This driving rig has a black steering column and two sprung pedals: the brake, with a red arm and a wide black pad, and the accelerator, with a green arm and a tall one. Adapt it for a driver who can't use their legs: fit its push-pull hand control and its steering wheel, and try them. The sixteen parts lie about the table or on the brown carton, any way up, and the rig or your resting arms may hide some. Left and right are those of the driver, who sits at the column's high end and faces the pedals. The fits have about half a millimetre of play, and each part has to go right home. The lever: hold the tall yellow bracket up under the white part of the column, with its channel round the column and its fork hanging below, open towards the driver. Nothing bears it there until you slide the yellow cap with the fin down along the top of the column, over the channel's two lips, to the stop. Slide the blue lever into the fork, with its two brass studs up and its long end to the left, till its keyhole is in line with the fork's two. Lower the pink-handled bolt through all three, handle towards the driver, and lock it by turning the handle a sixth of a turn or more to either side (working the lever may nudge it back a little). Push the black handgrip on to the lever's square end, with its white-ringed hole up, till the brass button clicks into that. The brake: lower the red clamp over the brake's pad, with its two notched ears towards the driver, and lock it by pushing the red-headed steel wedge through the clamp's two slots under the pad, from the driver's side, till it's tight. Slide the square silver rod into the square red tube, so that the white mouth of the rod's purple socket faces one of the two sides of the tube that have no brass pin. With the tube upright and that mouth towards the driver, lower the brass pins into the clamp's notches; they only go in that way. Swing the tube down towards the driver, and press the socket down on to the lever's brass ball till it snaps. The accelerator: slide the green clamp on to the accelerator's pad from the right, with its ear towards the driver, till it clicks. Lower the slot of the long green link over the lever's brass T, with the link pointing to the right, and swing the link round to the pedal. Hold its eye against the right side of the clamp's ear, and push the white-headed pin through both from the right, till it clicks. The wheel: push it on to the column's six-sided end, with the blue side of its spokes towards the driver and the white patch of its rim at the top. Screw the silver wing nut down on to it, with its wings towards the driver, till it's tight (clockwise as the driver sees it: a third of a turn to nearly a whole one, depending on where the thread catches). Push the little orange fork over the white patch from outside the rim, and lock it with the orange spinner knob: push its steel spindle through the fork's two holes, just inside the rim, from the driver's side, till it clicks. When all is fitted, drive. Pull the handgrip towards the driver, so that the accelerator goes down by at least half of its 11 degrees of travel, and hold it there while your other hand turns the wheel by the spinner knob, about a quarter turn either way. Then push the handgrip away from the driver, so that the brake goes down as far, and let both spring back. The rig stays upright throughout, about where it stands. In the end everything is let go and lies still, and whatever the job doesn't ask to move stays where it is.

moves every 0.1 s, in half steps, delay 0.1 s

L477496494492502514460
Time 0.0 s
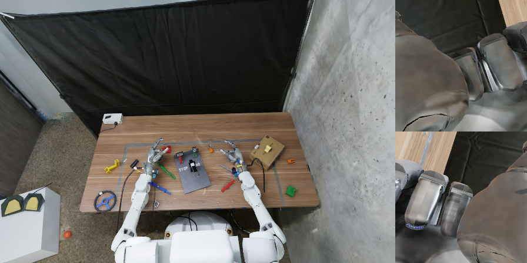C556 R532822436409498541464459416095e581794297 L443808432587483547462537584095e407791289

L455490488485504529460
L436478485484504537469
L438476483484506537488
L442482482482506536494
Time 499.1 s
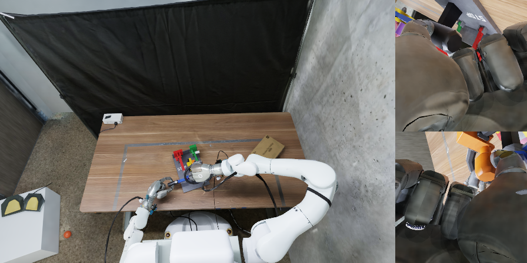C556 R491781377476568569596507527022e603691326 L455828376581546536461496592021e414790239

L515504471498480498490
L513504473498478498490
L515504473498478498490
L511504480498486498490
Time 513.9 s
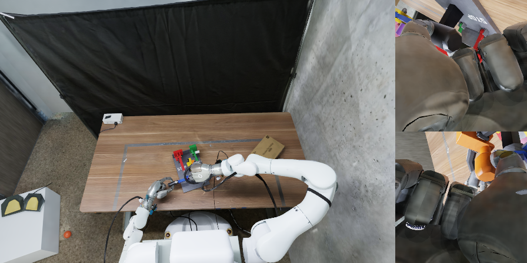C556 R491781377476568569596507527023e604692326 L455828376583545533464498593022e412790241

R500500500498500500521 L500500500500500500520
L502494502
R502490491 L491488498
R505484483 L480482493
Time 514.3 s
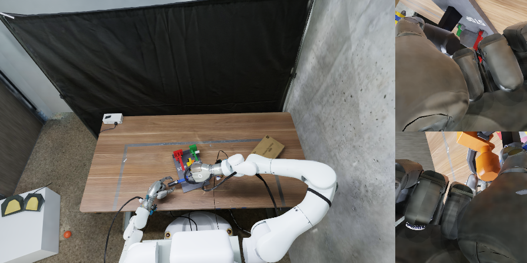C556 R491781377476569568596508527043e604692326 L455829376583545533464498593042e412790241

R506484487 L481486495
R506486489 L483488495
R506488489 L485488495
R504488487 L483486495
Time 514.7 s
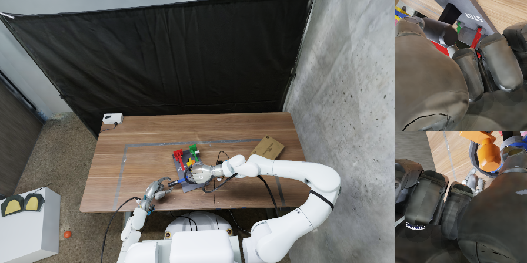C556 R492778374475569568596508527043e606692323 L452827375583545533464498593042e411789240

R504488489 L485486497
R504488489 L487488496
R504488491 L485488497
R504490491 L487488496
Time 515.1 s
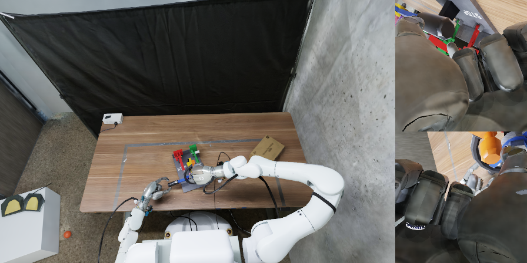C556 R492776372475569568596508527043e608691321 L449826374583545533464498593042e410788239

R503494495 L492490499
L498494500
L498494502
L498494502
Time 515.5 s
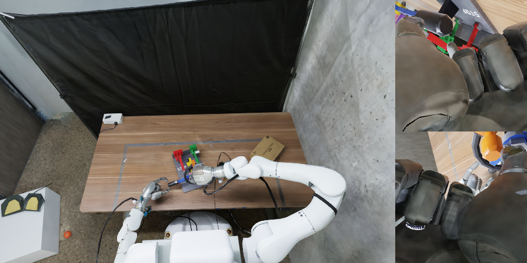C556 R493775371475569568596508527043e608691320 L448825373583545533464498593042e409787238

L498494502
L500496500
L500496500
hold
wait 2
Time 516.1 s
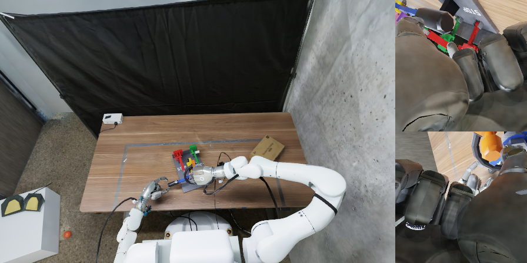C556 R493775371475569568596508527043e608691320 L448824374583545533464498593042e409787238

hold
R500470500 L480480500
R500440500 L461460497
R497416507 L447450498
R498414509 L446452496
R499446508 L459464497
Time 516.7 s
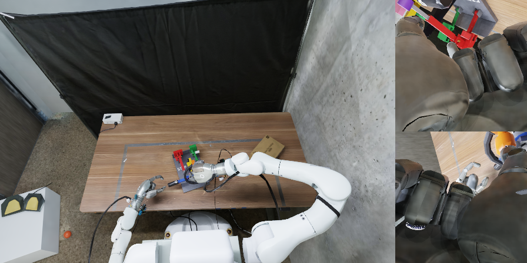C556 R493765370476570567596508526043e609687317 L441817373583544533464498593042e406784237

R499476506 L471478497
R500496502 L483488497
L486490499
L488490500
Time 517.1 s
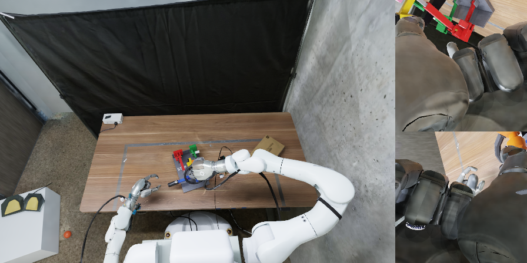C556 R493760371476569568596508527043e609685315 L435812373583545533464498593042e403782236

L488490500
L487492498
L489492498
L494496499
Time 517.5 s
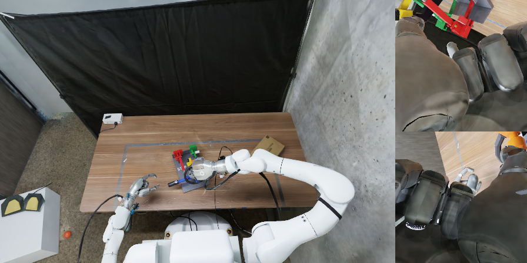C556 R493760371476569568596508527043e609685315 L433810373583545533464498593042e402781236

hold
hold
hold
hold
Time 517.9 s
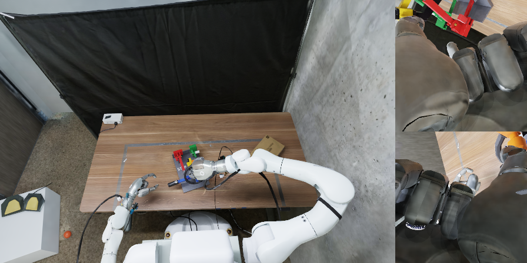C556 R493760371475569568596508527043e609685315 L433809373583545533464498593042e402781235

hold
hold
hold
hold
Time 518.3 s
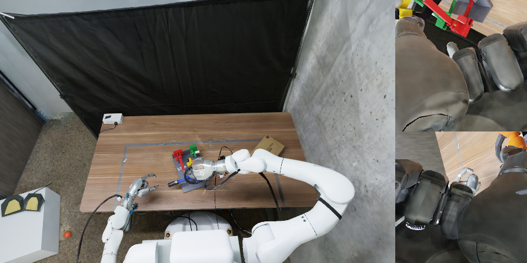C556 R493760371475569568596508527043e609685315 L433809373583545533464498593042e402781235

hold
hold
hold
hold
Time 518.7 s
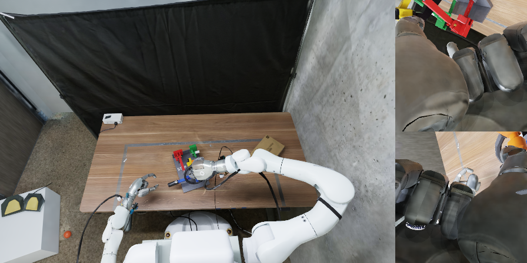C556 R493760371475569568596508527043e609685315 L433809373583545533464498593042e402781235

hold
hold
hold
hold
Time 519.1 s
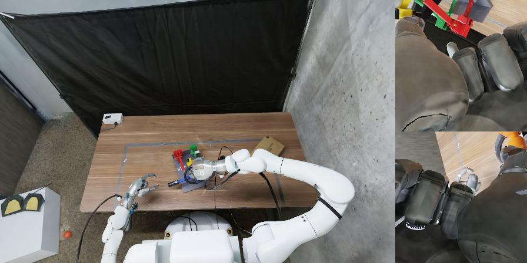C556 R493760371475569568596508527043e609685315 L433809373583545533464498593042e402781235

done
